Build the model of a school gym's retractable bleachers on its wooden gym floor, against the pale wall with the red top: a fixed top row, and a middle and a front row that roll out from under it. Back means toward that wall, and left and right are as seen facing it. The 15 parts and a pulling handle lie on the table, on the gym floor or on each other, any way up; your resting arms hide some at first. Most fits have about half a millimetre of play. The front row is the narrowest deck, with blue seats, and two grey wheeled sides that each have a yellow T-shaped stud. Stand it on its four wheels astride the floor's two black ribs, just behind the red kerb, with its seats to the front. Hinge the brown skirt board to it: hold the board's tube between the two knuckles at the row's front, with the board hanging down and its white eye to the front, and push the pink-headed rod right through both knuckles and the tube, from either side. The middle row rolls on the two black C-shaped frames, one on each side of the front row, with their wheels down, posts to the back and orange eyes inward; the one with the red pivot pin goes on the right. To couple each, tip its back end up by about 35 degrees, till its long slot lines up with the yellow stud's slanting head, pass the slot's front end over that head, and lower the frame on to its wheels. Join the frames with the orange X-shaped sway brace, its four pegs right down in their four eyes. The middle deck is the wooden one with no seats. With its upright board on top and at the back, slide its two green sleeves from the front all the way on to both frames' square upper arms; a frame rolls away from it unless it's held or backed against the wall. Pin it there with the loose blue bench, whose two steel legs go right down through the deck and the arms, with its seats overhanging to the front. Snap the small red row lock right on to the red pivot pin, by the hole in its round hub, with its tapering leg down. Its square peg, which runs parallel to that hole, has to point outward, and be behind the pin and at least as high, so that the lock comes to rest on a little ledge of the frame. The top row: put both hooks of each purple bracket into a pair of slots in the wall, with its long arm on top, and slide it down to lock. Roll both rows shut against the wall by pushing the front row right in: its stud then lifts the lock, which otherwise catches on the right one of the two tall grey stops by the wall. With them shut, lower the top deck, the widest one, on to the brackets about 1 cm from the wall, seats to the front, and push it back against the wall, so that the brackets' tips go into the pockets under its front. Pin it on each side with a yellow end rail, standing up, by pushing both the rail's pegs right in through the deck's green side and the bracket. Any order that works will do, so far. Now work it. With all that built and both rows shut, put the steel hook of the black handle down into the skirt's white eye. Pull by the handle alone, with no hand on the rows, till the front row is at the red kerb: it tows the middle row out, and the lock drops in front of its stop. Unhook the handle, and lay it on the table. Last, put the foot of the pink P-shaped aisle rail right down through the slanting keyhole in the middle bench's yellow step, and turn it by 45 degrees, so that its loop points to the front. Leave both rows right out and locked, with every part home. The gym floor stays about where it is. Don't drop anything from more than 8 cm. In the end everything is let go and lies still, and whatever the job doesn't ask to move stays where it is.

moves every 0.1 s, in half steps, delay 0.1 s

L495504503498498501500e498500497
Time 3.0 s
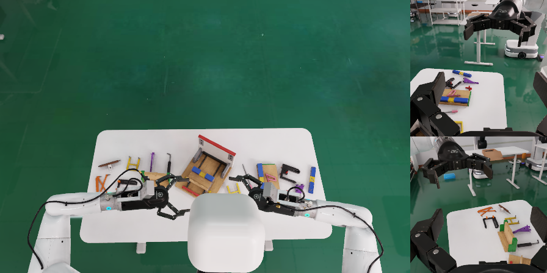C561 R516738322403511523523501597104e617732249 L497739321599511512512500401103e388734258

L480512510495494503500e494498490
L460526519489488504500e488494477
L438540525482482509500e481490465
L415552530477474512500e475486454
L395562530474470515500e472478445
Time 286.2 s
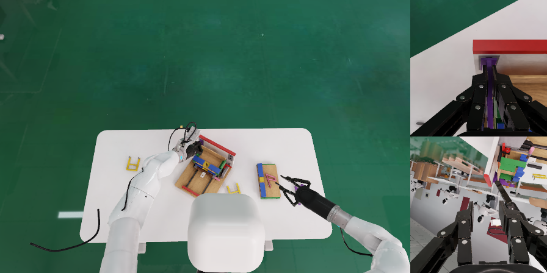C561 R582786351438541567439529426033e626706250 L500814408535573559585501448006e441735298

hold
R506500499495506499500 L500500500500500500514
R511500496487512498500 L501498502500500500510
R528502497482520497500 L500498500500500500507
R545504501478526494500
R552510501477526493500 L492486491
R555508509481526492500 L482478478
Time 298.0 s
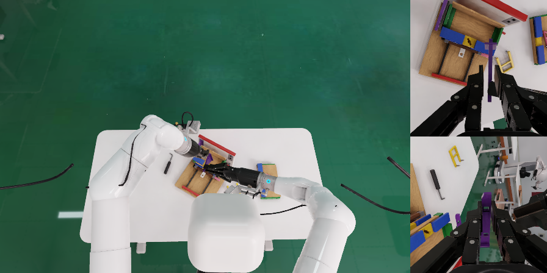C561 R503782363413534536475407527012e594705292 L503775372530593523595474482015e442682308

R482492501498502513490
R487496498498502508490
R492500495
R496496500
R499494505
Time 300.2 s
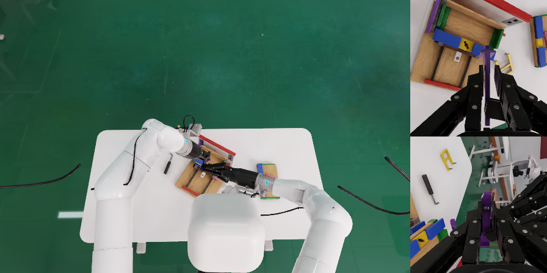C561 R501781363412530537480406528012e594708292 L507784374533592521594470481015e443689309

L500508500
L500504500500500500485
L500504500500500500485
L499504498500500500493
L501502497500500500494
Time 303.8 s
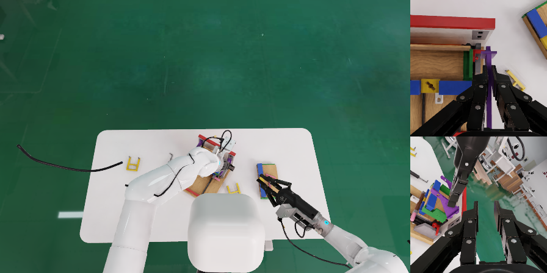C561 R562767345431510572544428553021e624708255 L532807377527589537585496448006e460702308

R563502481487518513500e517496450 L503536517508502502495
R550508482489514509500 L499522514
R540510485491510508500 L498516508503500501495
R532504488493510509500 L498510508
R531506489492510507500 L500508504
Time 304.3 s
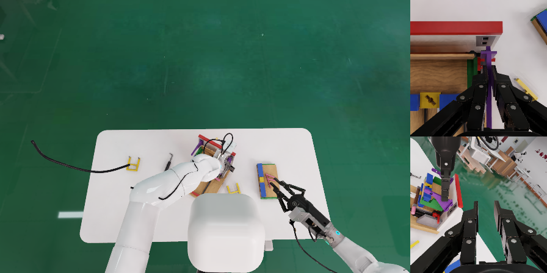C561 R572767342438510578555435553021e626708248 L532811380527587541585499447006e462706308

R524504490492508507500 L500506504503500501495
R521504492496506505500e506498475 L501506502
R516506492495504503500e506500475 L502506499
R519520489490508503500
R519516493492510507500
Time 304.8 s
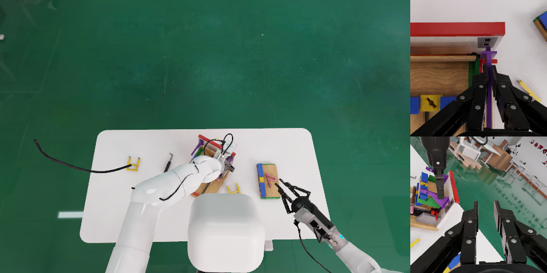C561 R576767341442511581562441552021e627708244 L532812381526587542585500447006e462706307

R516512495493510509500
R508510493496504505500
R502506496
hold
hold
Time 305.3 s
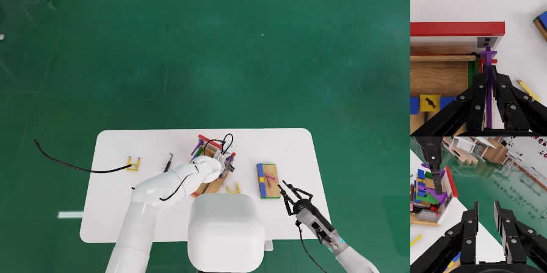C561 R578769341445511583566444551021e628708243 L532812381526587542585500447006e462706307

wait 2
L500496507
L500494512502500499495
L506496506
L509498504
L505500504
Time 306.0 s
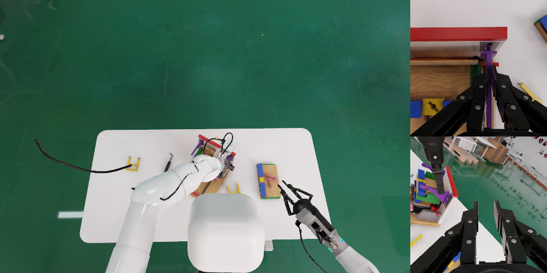C561 R578769341445511583566444551021e627708243 L532812383526587543585500447006e463707307

L509498499
L508498498
L506498499
L507496500
L509496499
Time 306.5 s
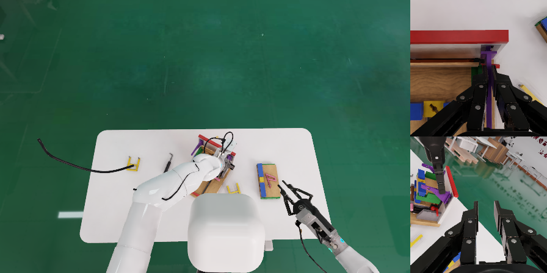C561 R578769341445511583566444551021e627708243 L532812383526587542585500447006e464707307

L510496501
L513496502
L512496504
L500500500500500500495
L500500500
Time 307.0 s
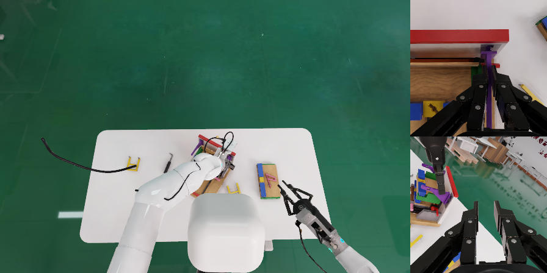C561 R578769341445511583566444551021e627708243 L532812383526587542585500447006e465707307

hold
hold
hold
L499498498
L497496495
L496496493
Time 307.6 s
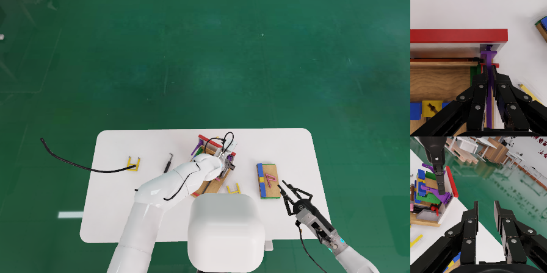C561 R578769341445511583566444551021e627708243 L533812382526587542585500447006e464707307

L493498492502498499495
L495498496
L497498499
hold
hold
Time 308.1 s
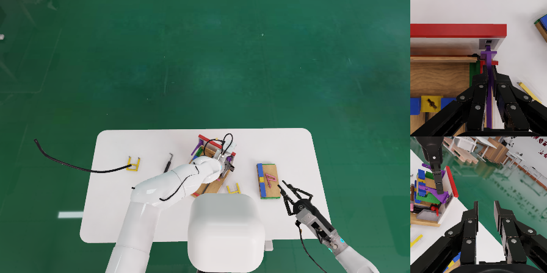C561 R578769341445511583566444551021e627708243 L532812381526586543586500448006e462706307

hold
L501496502
L503496505
L503498505
L508500502
L509502499
L509502499
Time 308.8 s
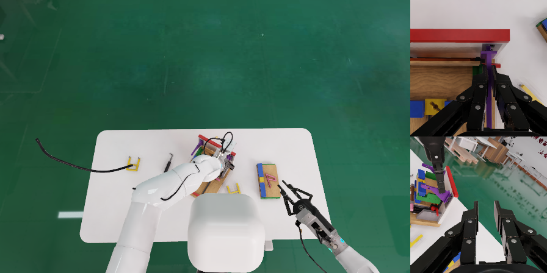C561 R578769341445511583566444551021e627708243 L532811383526586543586501448006e463706307

L508502498
L508500498
L509498499
L511496498
L513498499
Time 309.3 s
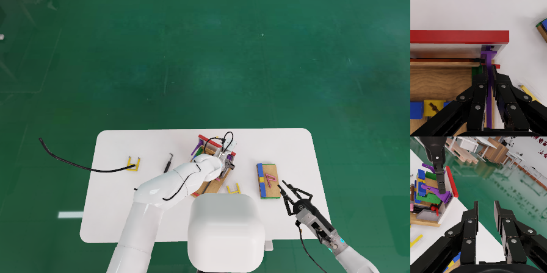C561 R578769341445511583566444551021e627708243 L532811383525587543586500448006e465706307

L513498499
L514498503
L500500500500500500495
L500500500
hold
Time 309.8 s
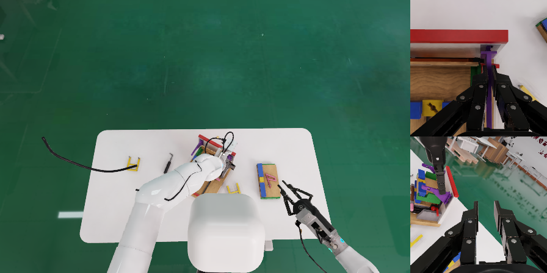C561 R578769341445511583566444551021e627708243 L533812383525587543586500449006e465707307

hold
hold
L496500498
L494500494
L493500492
L493500492
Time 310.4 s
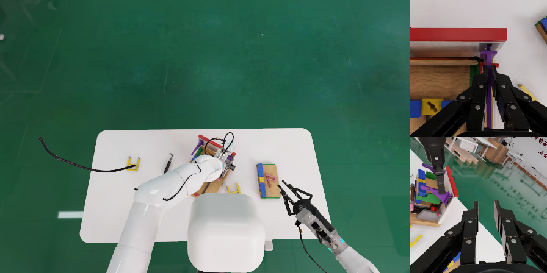C561 R578769341445511583566444551021e627708243 L532812382525587543586500449006e464706307

L495500496
hold
hold
hold
L502502499500502500495
L504502500
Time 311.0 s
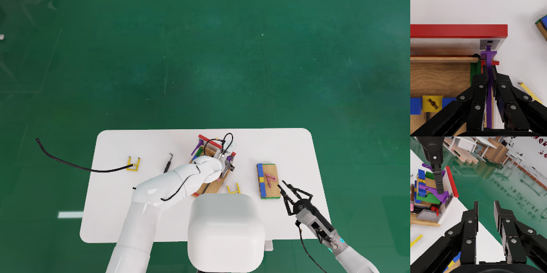C561 R578769341445511583566444551021e627708243 L532812382525587543585501448006e463706307

L505502501
L508500502
L512500500
L511502498
L510502497
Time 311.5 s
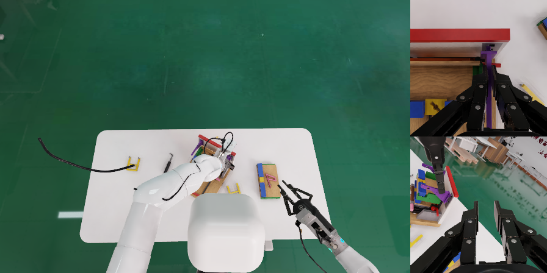C561 R578769341445511583566444551021e627708243 L532812383525587543585501448006e464706307

L510500497
L510498497
L511498498
L509500499
L509500499
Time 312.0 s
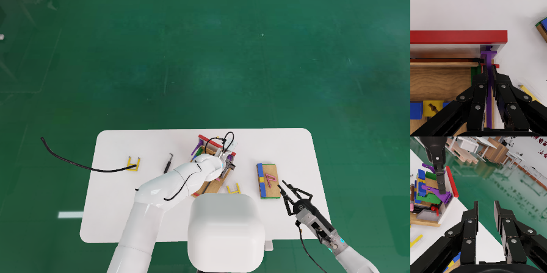C561 R578769341445511583566444551021e627708243 L533812383525587543585501448006e466707307

L511500503
L512500504
L500500500500500500495
L500500500
hold
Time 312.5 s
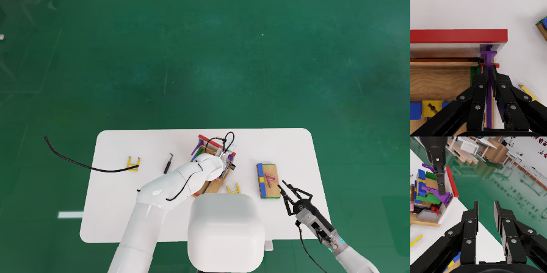C561 R578769341445511583566444551021e627708243 L533812383525587542585501448006e466707307

hold
hold
L499500498
L497498495
L498498492501500497495
L497496490
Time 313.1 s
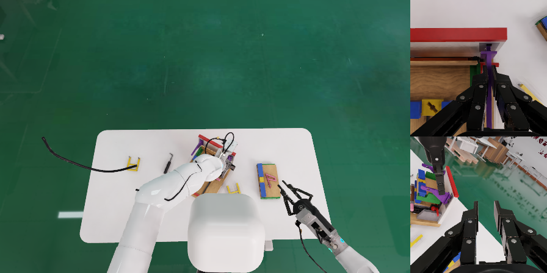C561 R578769341445511583566444551021e627708243 L533812382526587543585500448006e465707307

L495498496
hold
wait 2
L502498499
L504498500500498500495
L507500500
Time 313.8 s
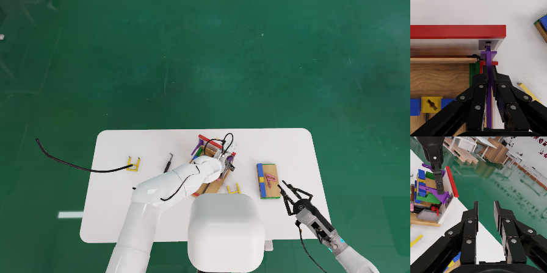C561 R578769341445511583566444551021e627708243 L532812382526587543586500449006e463706307

L510500501
L509502499
L508502498
L506502499
L505500501
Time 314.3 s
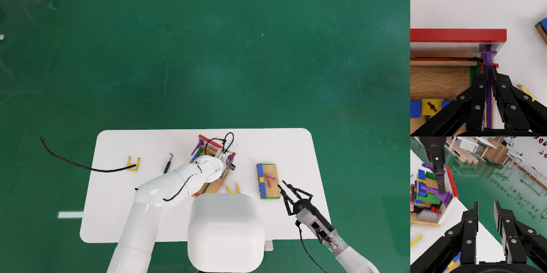C561 R578769341445511583566444551021e627708243 L533812383525587543586501449006e465706307

L505498501
L505498501
L505498501
L505498504
L509500504
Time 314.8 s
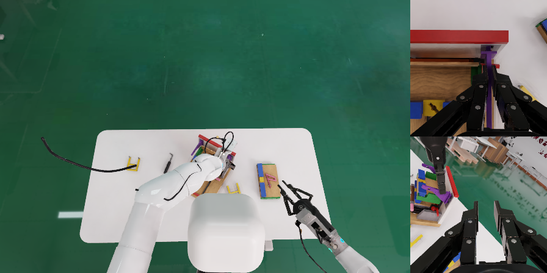C561 R578769341445511583566444551021e627708243 L533812383525587543586500449006e465706307

L500500500
L500500500500500500494
hold
hold
L507500496
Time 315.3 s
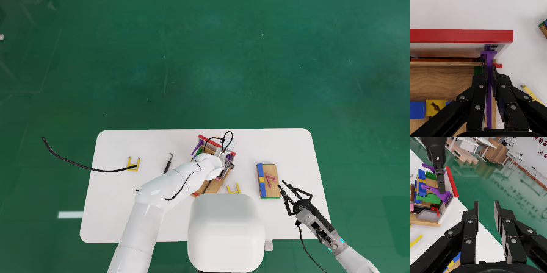C561 R578769341445511583566444551021e627708243 L532812384524587543586501449006e466707307

L507500496
L504498500
hold
hold
hold
